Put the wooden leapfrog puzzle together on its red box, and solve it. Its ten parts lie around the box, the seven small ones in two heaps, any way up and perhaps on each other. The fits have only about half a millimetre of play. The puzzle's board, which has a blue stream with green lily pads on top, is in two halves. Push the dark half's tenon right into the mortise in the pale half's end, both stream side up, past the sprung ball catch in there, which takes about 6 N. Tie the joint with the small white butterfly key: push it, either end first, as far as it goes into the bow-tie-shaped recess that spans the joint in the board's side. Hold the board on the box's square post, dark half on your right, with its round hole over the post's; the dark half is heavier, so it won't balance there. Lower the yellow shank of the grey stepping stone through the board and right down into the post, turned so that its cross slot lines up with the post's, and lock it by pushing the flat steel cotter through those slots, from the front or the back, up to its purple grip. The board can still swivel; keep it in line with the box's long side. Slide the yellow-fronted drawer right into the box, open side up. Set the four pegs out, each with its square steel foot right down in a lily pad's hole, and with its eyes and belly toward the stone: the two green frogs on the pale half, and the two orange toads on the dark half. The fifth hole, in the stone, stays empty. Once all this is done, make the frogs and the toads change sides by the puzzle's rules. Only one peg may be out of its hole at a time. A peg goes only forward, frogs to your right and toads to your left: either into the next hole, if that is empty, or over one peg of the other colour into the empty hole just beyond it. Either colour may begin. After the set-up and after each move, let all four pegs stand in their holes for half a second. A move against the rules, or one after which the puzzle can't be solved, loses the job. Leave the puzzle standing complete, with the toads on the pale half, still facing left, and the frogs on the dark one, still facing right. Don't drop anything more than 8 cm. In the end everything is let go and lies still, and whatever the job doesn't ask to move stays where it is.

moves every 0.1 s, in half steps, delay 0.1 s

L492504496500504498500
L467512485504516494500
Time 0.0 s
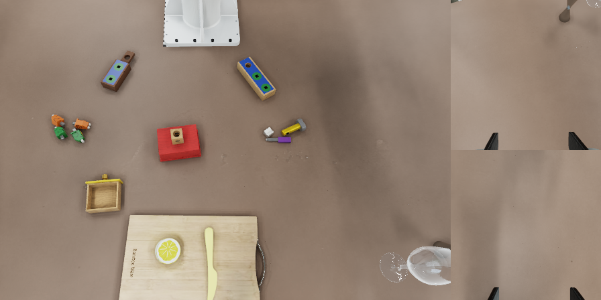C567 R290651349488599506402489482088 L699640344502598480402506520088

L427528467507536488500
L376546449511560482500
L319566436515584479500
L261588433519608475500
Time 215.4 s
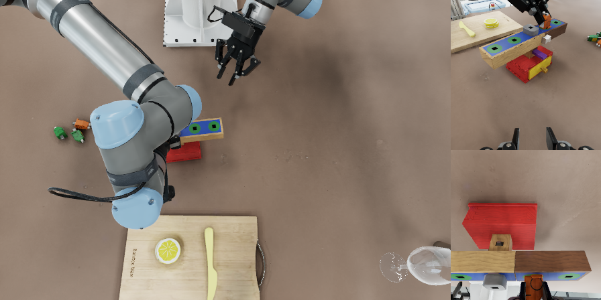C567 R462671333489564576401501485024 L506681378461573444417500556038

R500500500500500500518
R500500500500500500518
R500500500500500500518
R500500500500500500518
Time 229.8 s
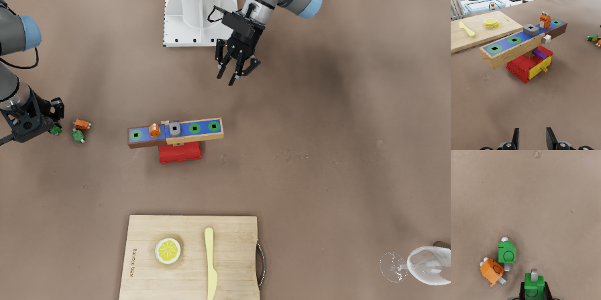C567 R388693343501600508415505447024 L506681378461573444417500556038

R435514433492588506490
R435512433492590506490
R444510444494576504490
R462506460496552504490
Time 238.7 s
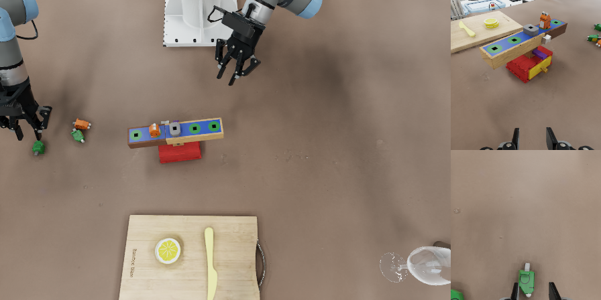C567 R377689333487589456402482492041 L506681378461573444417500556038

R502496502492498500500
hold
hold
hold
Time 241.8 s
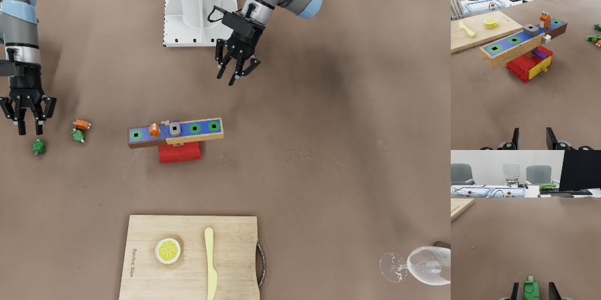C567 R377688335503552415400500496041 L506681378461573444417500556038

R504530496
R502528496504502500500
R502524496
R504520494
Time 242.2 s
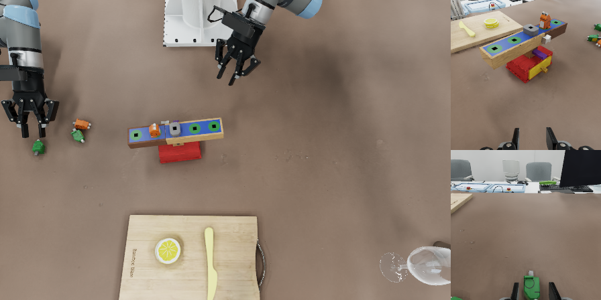C567 R377692335503554416400499496041 L506681378461573444417500556038

R502520494
R502516494
R502514492
R504512490
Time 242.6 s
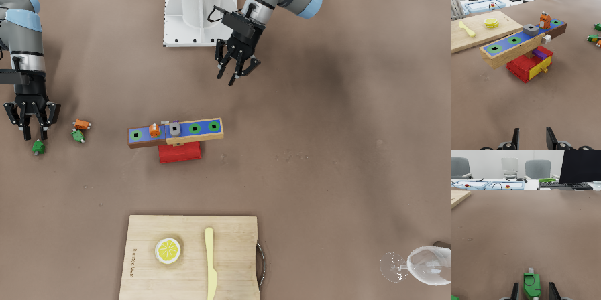C567 R377695334502554416400499497041 L506681378461573444417500556038

R504510490
R504508492
R504506492
R502506492
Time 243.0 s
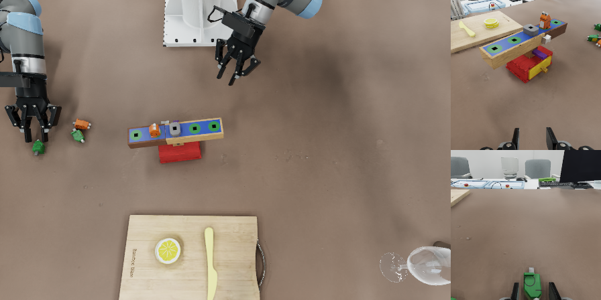C567 R377696333502554416400499497041 L506681378461573444417500556038

R502506492
R502506492
R504506492
R504504492
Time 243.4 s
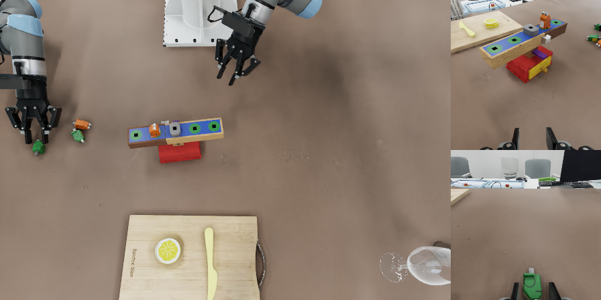C567 R377697332502554416400499497041 L506681378461573444417500556038

R504504492
R504504492
R502504492
R502504492
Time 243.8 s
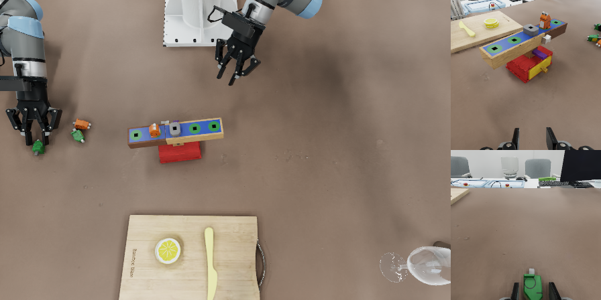C567 R377698332502554416400499497041 L506681378461573444417500556038

R502504492
R502504492
R504504492
R504504492
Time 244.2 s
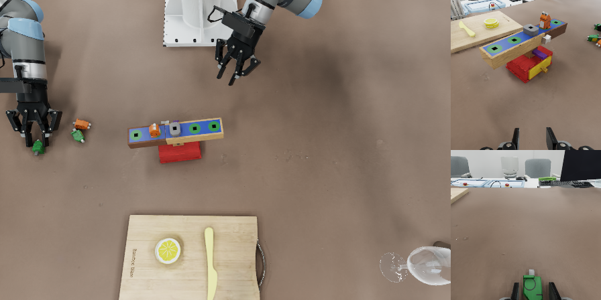C567 R377698331502554416400499497041 L506681378461573444417500556038

R504502494
R504500496
R504500498
hold
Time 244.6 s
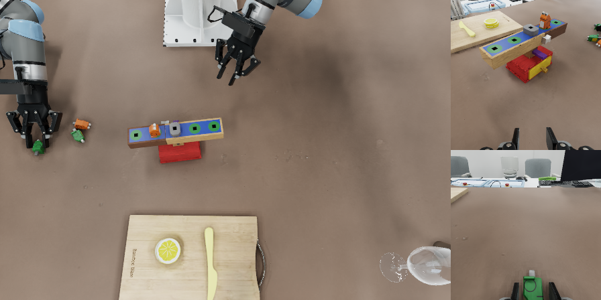C567 R377699330502554416400499497041 L506681378461573444417500556038

hold
R502498498500500500460
R502498500500500500460
R500498500500500500460
hold
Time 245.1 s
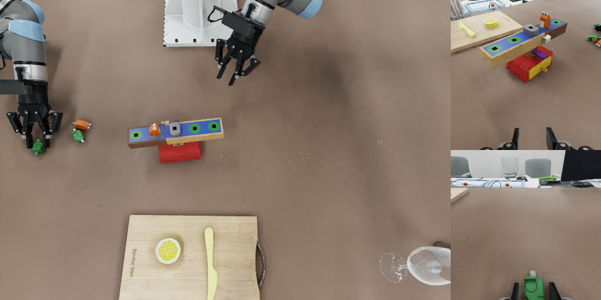C567 R377699330502554416400499497036 L506681378461573444417500556038

R500500500500500500469
R500500500500500500476
R498500500500500500477
R498500500500500500477
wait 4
R500460500
R500420500
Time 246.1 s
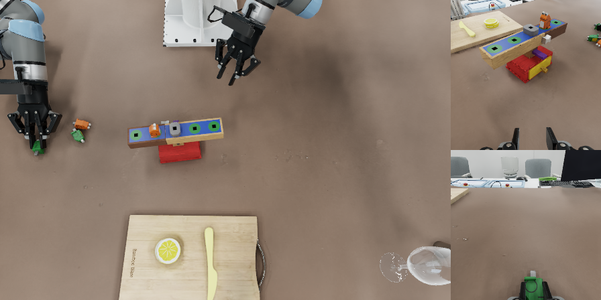C567 R377698330502554416400500497024 L506681378461573444417500556038

R500384500
R500358500
R500386500
R500418500
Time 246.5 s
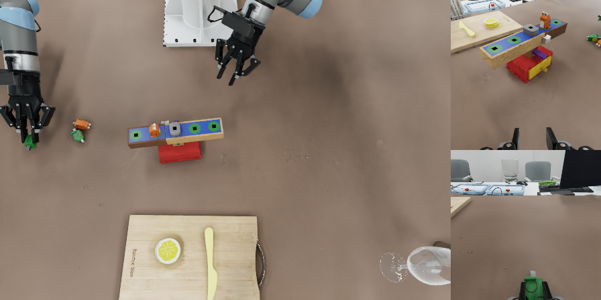C567 R377687330502554416400500497024 L506681378461573444417500556038

R502454500
R502476500
R502490500
R500496500
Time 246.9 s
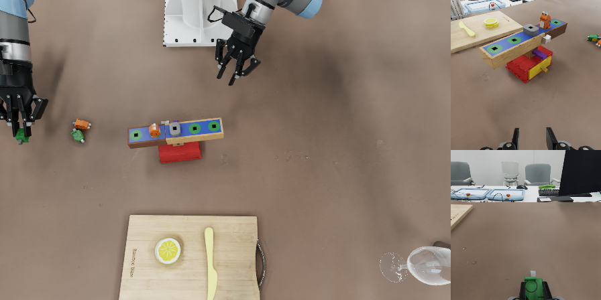C567 R377679330502554416400500497024 L506681378461573444417500556038

hold
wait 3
R504502500502500502490
R516508497504498504490
R534514492508498508490
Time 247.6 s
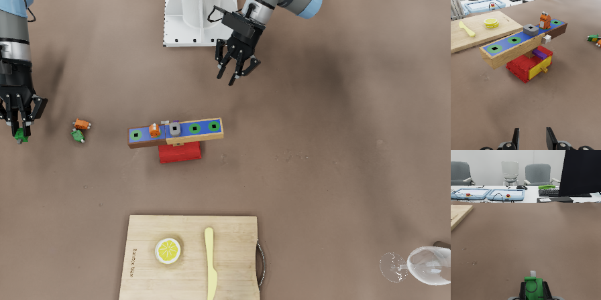C567 R377679330502555416400499497024 L506681378461573444417500556038

R559520485512496511490
R581526480517496515490
R601528474521496521490
R619528469527496525490
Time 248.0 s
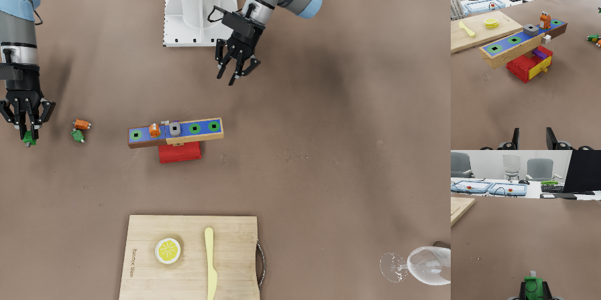C567 R383681328500558419400495496024 L506681378461573444417500556038

R636522468531496527490
R646512466535494530490
R654498469539494530490
R655480473543494530490
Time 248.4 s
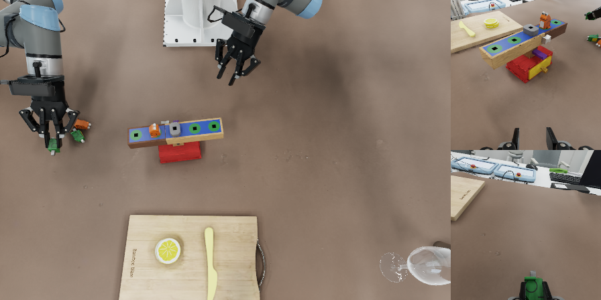C567 R400685324494569428402483492024 L506681378461573444417500556038

R655460479545496530490
R653440487547496530490
R646420494549496528490
R640400506549498526490
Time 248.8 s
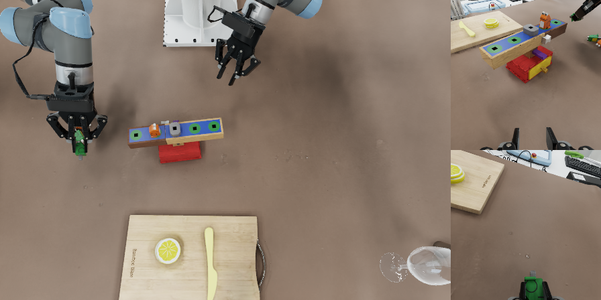C567 R417681322486579440405473487024 L506681378461573444417500556038

R629382516549498522490
R619368525549500518490
R609358535547500516490
R596354542546502512490
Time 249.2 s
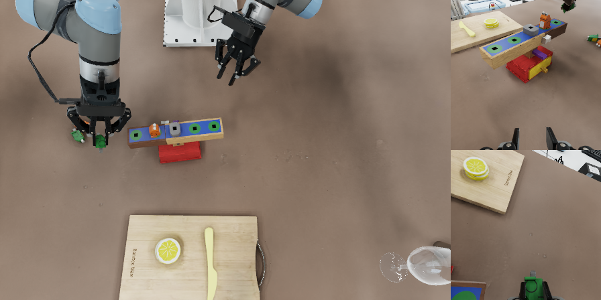C567 R432669323478588457408467480024 L506681378461573444417500556038

R584354548544502510490
R574358551540502508490
R562368551534502505490
R550382548528502503490
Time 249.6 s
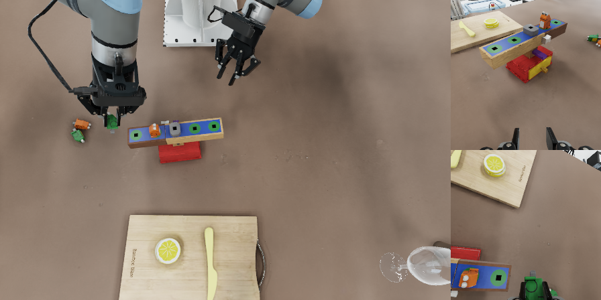C567 R444650329473593476409467474024 L506681378461573444417500556038

R540404540522502503490
R529428531516502501490
R519454519510502500490
R512472511
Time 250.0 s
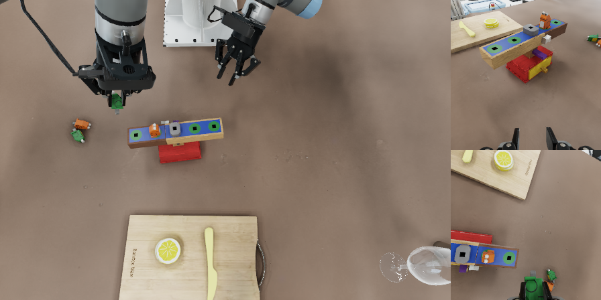C567 R448639334471595485410468472024 L506681378461573444417500556038

R508484504
R506490502
R504494500
R502496500
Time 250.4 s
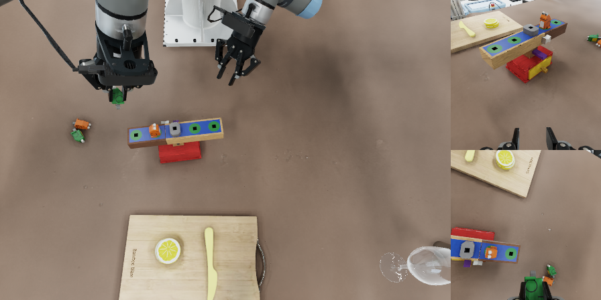C567 R449638334471595486409469472024 L506681378461573444417500556038

hold
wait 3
R504506500502500500490
R514516499506500500490
R530532499514502501490
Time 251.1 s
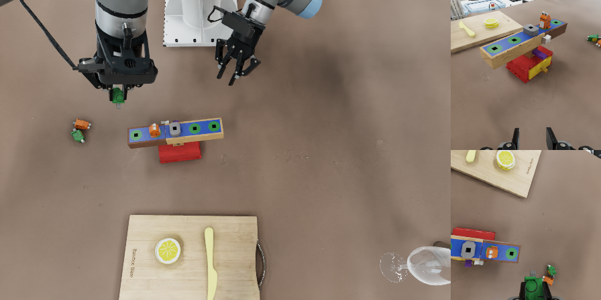C567 R449637334472595486409469472024 L506681378461573444417500556038

R550550498524502501490
R570566499532504501490
R588578500540506500490
R602588502548510500490
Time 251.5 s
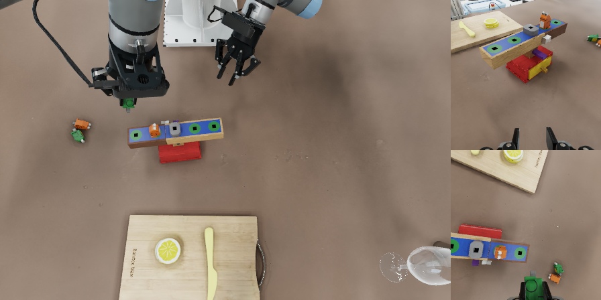C567 R456644334471596496409471469024 L506681378461573444417500556038

R614590505554512498490
R622590507556516496490
R628584510558518493490
R630574512558520491490
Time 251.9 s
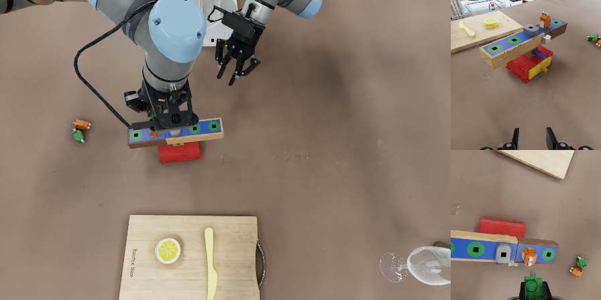C567 R469655335472594519407479469024 L506681378461573444417500556038

R628564514559522489490
R624552513557524488490
R616540513553524486490
R606530513547526486490
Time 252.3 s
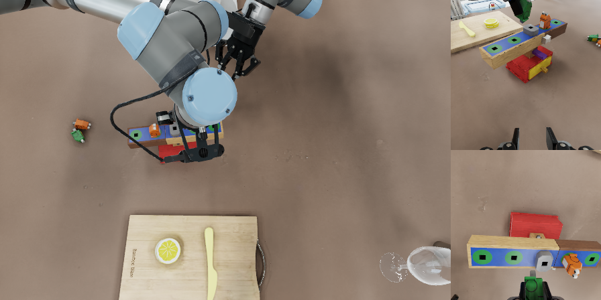C567 R485662337479587544404491474024 L506681378461573444417500556038

R596520510541524488490
R582512508535522488490
R566508507528518491490
R546504504520514493490
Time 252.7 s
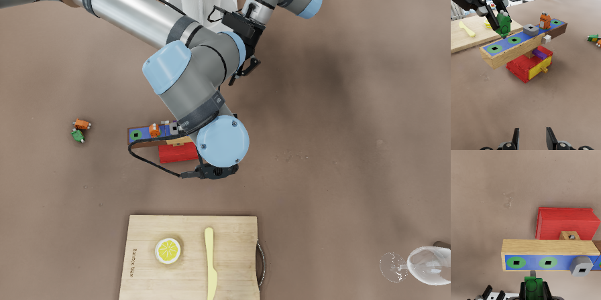C567 R495665338488580558402499481024 L506681378461573444417500556038

R530502503512510495490
R516500501508506496490
R508500500
R504500500
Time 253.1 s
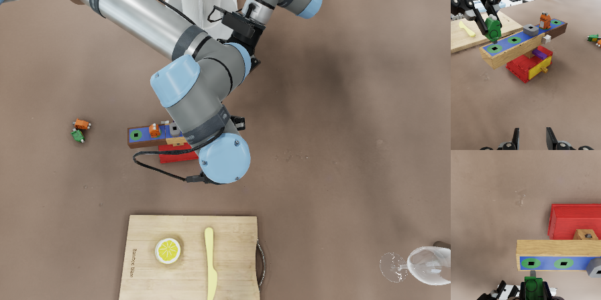C567 R499665338493576564401502486024 L506681378461573444417500556038

hold
hold
hold
hold
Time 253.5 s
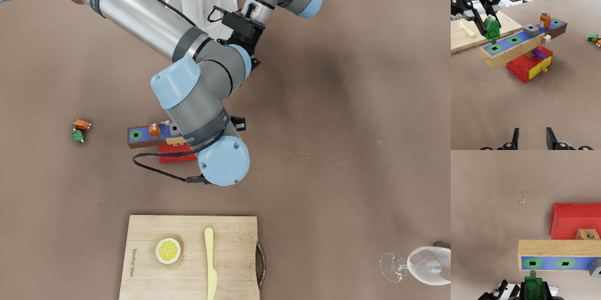C567 R499665338493576565401503487024 L506681378461573444417500556038

R500502498
R500504498
R500506498
R500506498
R500506500
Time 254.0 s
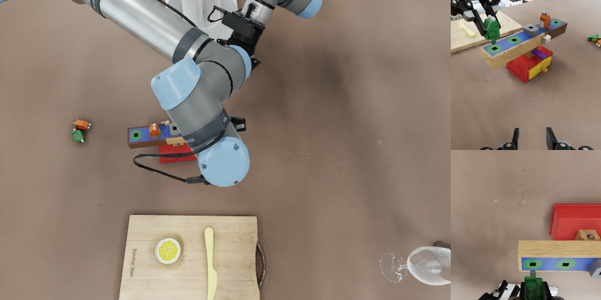C567 R500665338493576565401503487024 L506681378461573444417500556038

R500506500
R500506500502500502490
R500508500
R500508500
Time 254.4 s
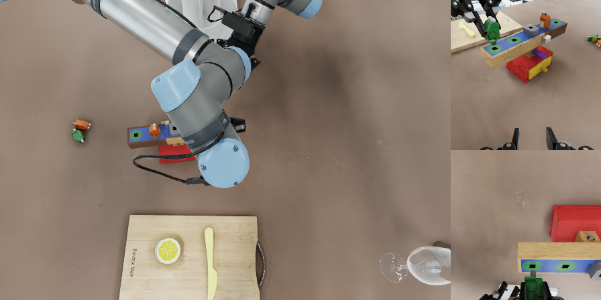C567 R499666338493576565401502487024 L506681378461573444417500556038

R500508502
R500506502
R502504502
R502504502
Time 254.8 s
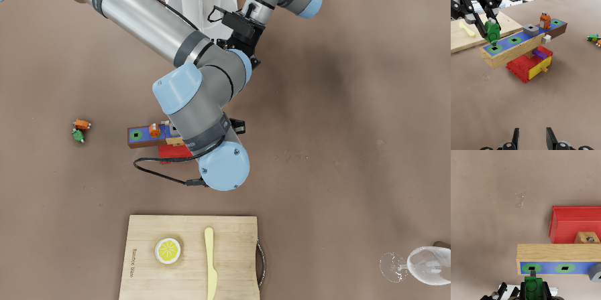C567 R499667337493575565401502487024 L506681378461573444417500556038

R502504504
R502506504
R502506504
R500506502
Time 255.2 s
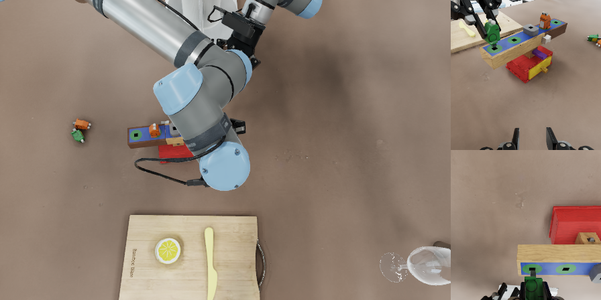C567 R500667338493575565401502487024 L506681378461573444417500556038

R500504500
R500504500
hold
R500504500
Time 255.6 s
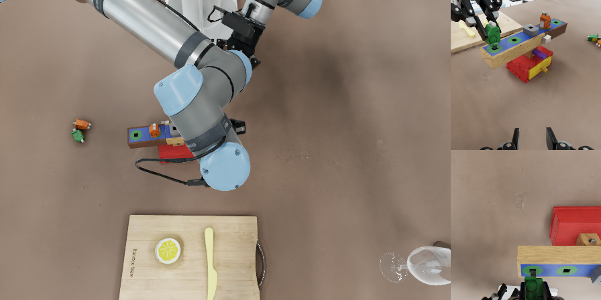C567 R500668338493575565401502487024 L506681378461573444417500556038

R500504500
R500506500
R500506500
R500506500
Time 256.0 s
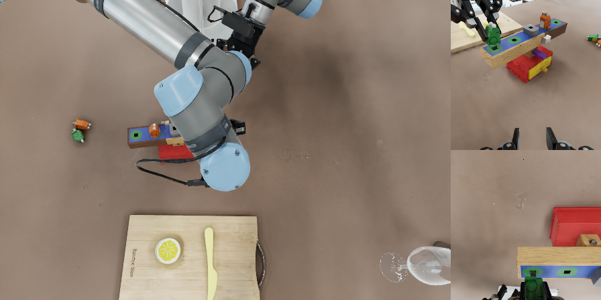C567 R500668338493575565401502487024 L506681378461573444417500556038

R500506500
R500506500
R500506500
R500508500
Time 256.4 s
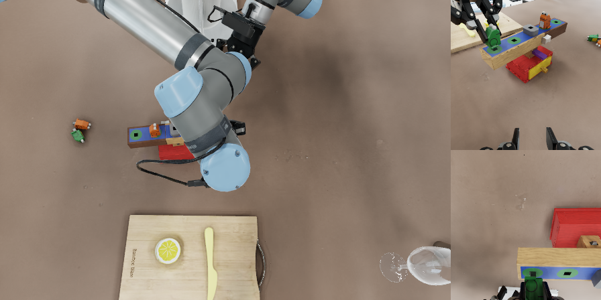C567 R500669338493575565401502487024 L506681378461573444417500556038

R500508500
R498508500
R498508500
R498508500
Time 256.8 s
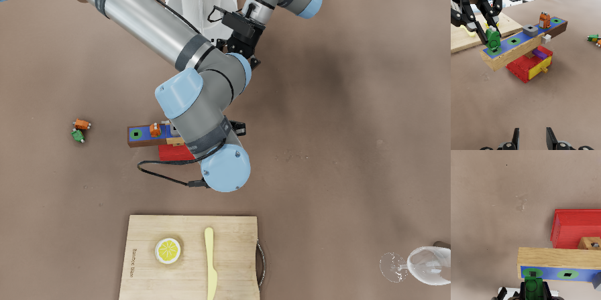C567 R500670338493575565401502487024 L506681378461573444417500556038

R498508500
R500506500
hold
hold
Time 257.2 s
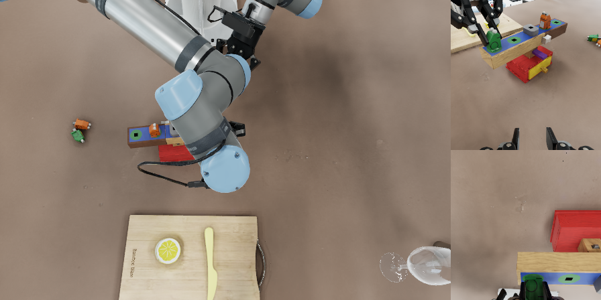C567 R500671338493575565401502487024 L506681378461573444417500556038

hold
hold
hold
R500500500500500500518
R500500500500500500518
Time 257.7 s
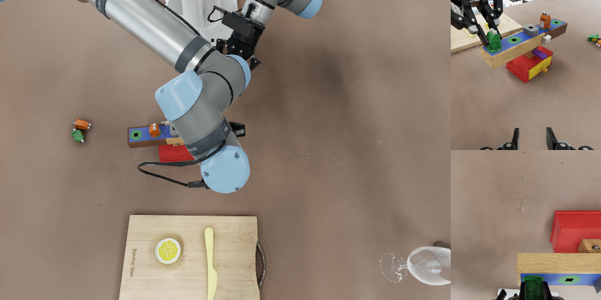C567 R500671338493575565401502487024 L506681378461573444417500556038

R500500500500500500518
R500500500500500500518
R500500500500500500516
hold
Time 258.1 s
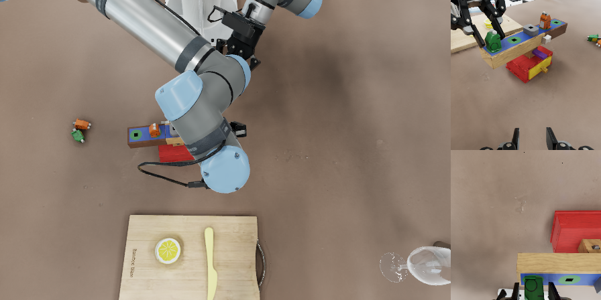C567 R500671338493575565401502487042 L506681378461573444417500556038

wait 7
R500464500
R500430500
R500396500
R494376496
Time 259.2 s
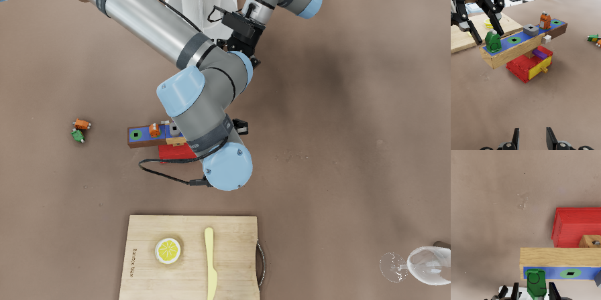C567 R501666338493575565401502486041 L506681378461573444417500556038

R492402498
R492432498
R492462498
R492482498
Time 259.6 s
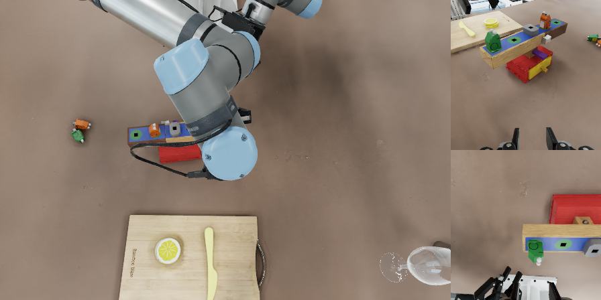C567 R501655338493575565401502486041 L506681378461573444417500556038

R492492496
R492498496
R494500496
R496502498
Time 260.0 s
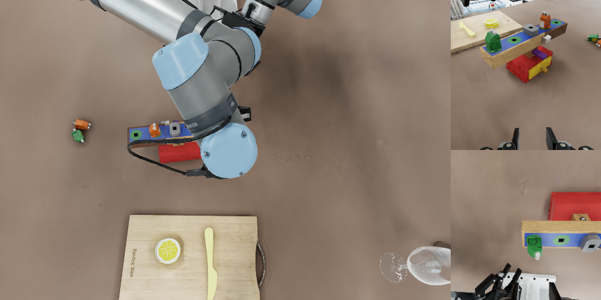C567 R500653338493575565401502486041 L506681378461573444417500556038

hold
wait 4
R496502500
R484508499498496498500
R464514498494494496500
